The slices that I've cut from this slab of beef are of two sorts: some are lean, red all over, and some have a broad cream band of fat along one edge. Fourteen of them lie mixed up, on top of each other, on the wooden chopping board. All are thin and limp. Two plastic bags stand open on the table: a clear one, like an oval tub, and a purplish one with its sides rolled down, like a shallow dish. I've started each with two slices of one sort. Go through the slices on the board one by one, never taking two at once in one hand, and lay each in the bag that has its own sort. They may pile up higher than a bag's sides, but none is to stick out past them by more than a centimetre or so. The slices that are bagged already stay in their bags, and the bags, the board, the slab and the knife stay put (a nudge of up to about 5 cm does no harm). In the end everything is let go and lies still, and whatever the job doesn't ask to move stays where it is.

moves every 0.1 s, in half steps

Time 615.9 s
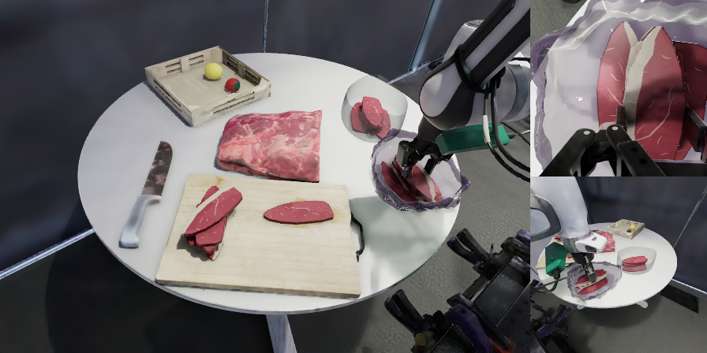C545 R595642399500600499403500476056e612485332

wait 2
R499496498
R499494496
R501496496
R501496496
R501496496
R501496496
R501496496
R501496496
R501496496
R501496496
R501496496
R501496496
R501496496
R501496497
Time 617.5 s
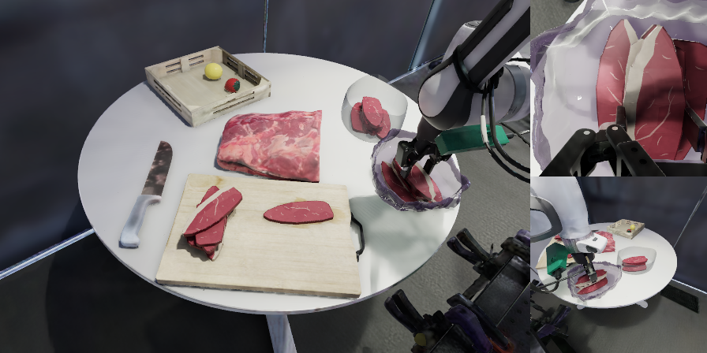C545 R595642399500600499403500476056e612485333

hold
hold
hold
hold
hold
R500502500500500500524
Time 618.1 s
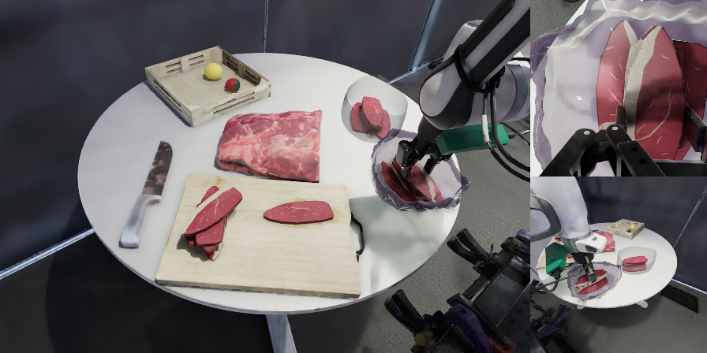C545 R595642399500600499403500476056e612485332

R500502500500500500524
R500502500500500500524
R500502500500500500515
R500502500500500500506
hold
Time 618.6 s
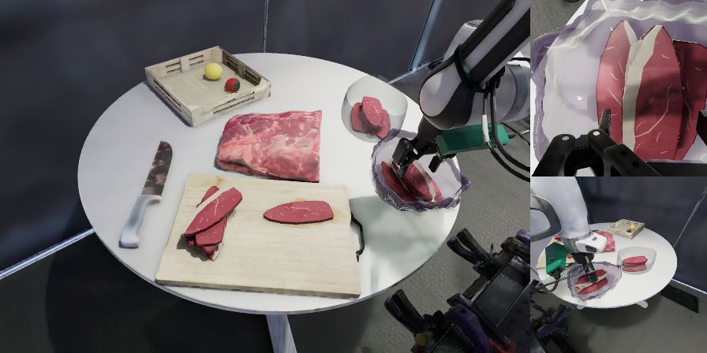C545 R595642399500600499403500476080e612485332

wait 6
R498490501
R498478501
R494450500
R490426497
R482410485
R474404475495498498500
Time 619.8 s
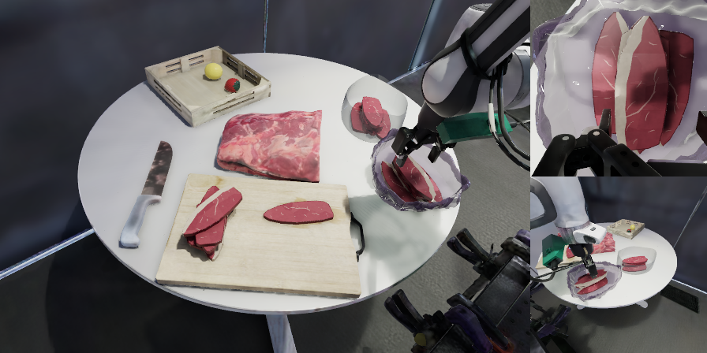C545 R592634400499600501403499475080e614481327

R461414467495490498500
R451424462497482497500
R443446458496470495500
R438460456496460495500
R434476457496452495500
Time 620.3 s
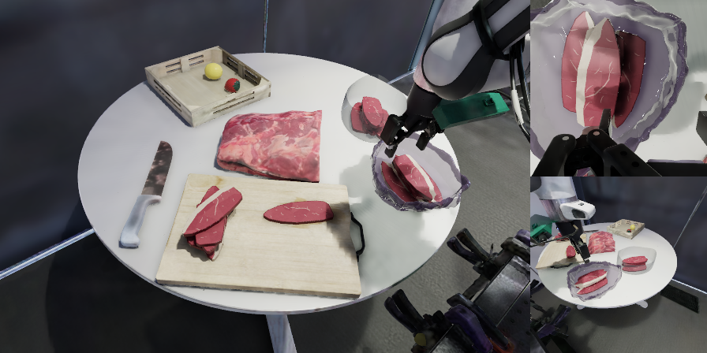C545 R579623394498600501408498460080e615476318

R433486460496446495500
R432492462497444492500
R431492467497442492500
R428492470497442492500
R428492474498442494500
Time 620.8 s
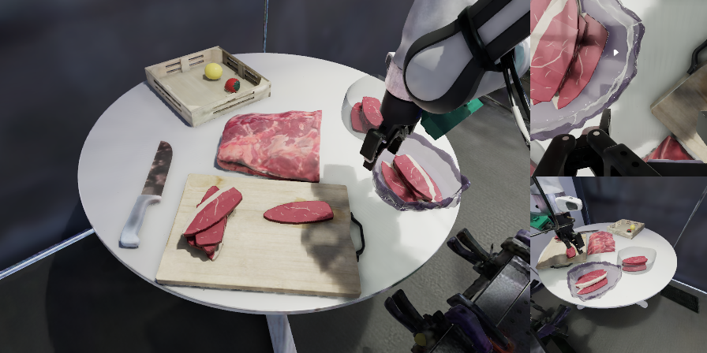C545 R563622385498600501427499432080e613476315

R427494479498442494500
R427498479497442492500
R426502481497442492500
R424506482497442492500
R422510482497442492500
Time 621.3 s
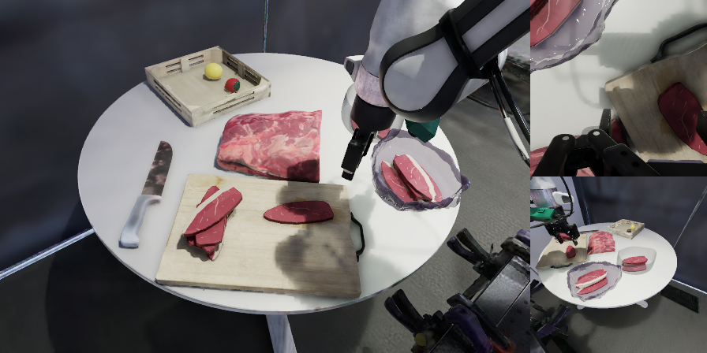C545 R548620378497600501455500410080e609476314

R423512484497442492500
R421516485497442492500
R421518485499442492500
R446516496499458492500
R451520498499462492500
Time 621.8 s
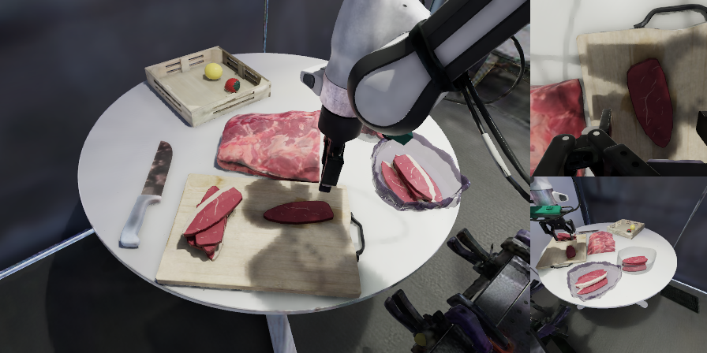C545 R534622372497600501486500401080e604479316

R456522500499464492500
R456522500499464492500
R467520503499472492500
R475524507497478492500
R482526508499480492500
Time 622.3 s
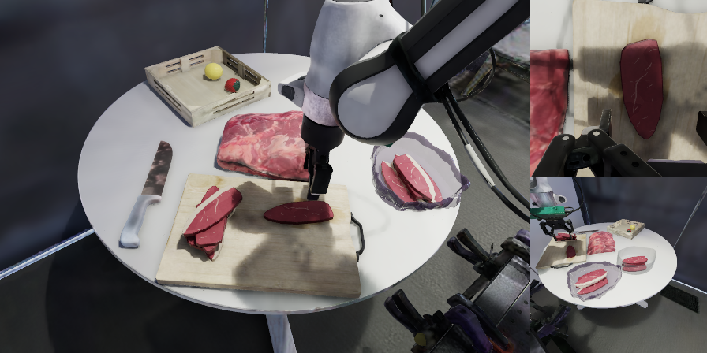C545 R527624369498600500503500400080e601482318

R485526512499482492500
R486526509500484494500
R486524509500484494500
R484522510500486494500
R485522512501486496500
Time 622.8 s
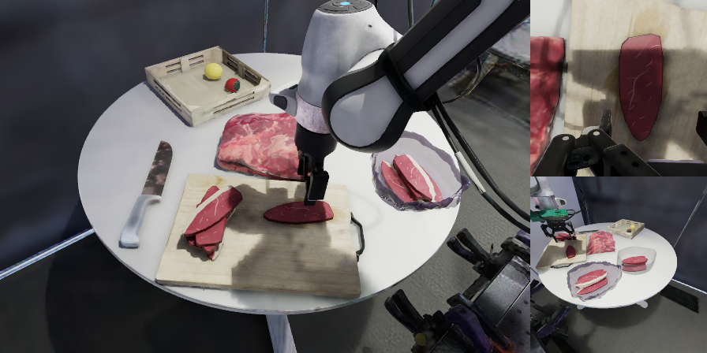C545 R525627368499600500511500401080e599484320

R485520512501488496500
R490516514501490496500
R493514515501492496500
R493510517501494496500
R495510516501496496500
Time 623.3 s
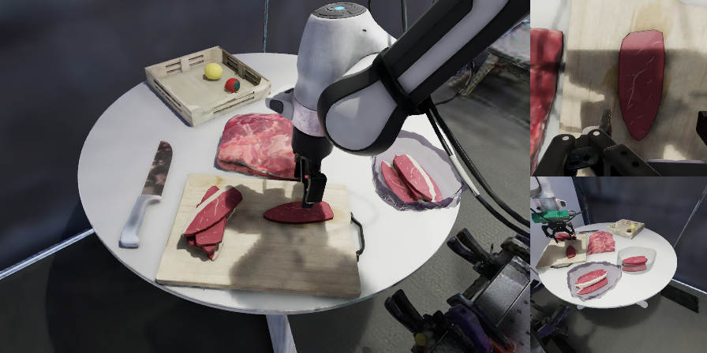C545 R524629368499600499514500401080e598485321

R494508515501496496500
R496508514501496496500
R498508513
R501506510
R503502508
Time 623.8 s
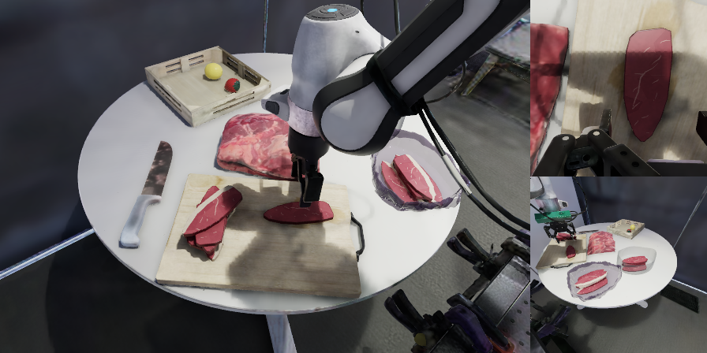C545 R523630370500600500516500401080e597486322

R503500503
hold
R501498497
R501498496
R501498497
R501498497
R501498497
R501498497
R501498497
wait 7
R508518497
R511540496
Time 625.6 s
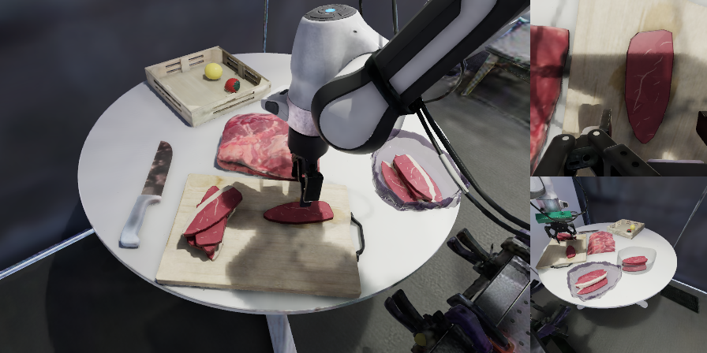C545 R524631370501600499515499401080e596487323

R511556496
R504564501
R499562504
R494548508
R493540511506500504500
